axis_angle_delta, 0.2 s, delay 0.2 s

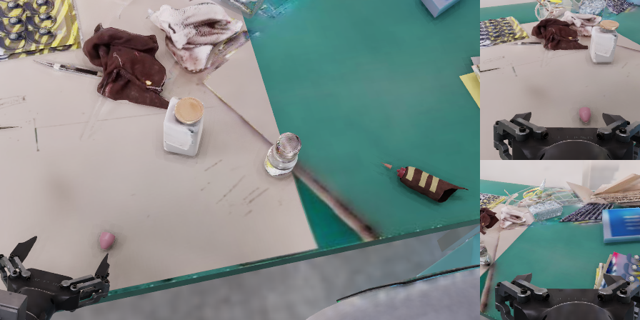R 300 -451 268, 74 33 -58, 38 -92 -3, 103. L 329 283 56, 74 -33 -59, -42 -91 -1, 103. Camera 38 199 852, 43 -21 -88, -23 -97 12

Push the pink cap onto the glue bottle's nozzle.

left position: 0.0 -4.1 0.3; rotation: -0.77 -0.58 -0.26 1.2
